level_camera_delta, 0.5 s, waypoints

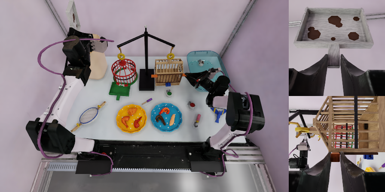R 233 644 525, -62 -2 78, 0 100 3, 14. L -333 390 579, -21 -7 97, -18 98 3, 20. Camera 849, -2 86 51, 100 3 0

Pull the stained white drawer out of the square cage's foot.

R500500500500500500487 L588474459508517457480
